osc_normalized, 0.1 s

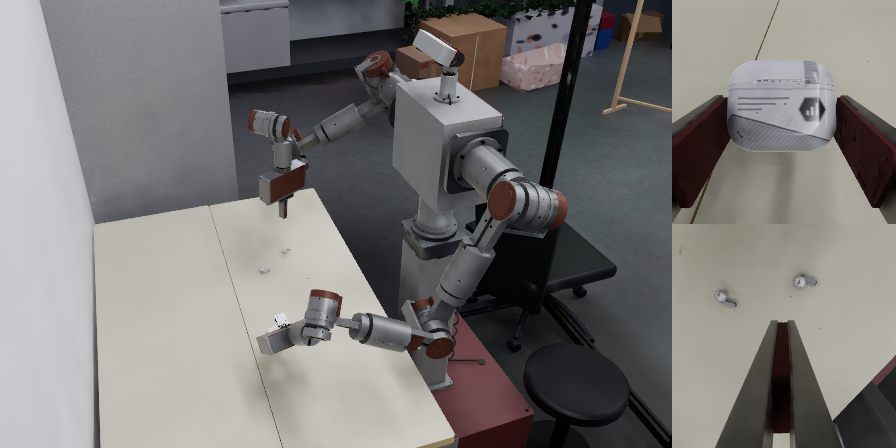R 405 -227 176, 4 -2 -100, -89 -46 -3, 0. L 545 190 84, 13 -75 -65, -98 -17 0, 53. Camera 827 1413 1290, -28 -78 -56, -94 34 0

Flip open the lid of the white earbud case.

[0.000, 0.000, 0.000, 0.000, 0.000, 0.000, 1.00, 0.003, 0.008, -0.003, 0.003, 0.003, 0.003, 0.70]
